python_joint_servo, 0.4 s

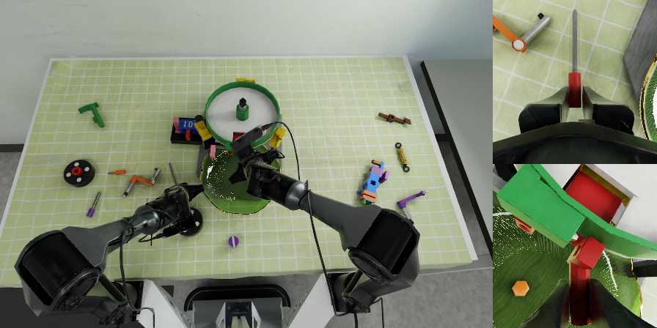R joints 48 100 -65 -41 37 46, 341 -46 114, 57 5 -82, 45 -86 25, 14. L joints -41 94 -41 42 35 84, 276 163 44, 45 16 -88, 33 -94 0, 14. Camera -3 1 868, 41 -4 -91, -4 -100 3
right.servo_j([0.845, 1.747, -1.127, -0.723, 0.647, 0.797])
right.gripper.move(0.014)
left.servo_j([-0.720, 1.642, -0.722, 0.727, 0.612, 1.473])
left.gripper.move(0.014)

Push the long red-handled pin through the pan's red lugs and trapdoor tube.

right.servo_j([0.824, 1.738, -1.185, -0.591, 0.710, 0.660])
right.gripper.move(0.000)
left.gripper.move(0.000)
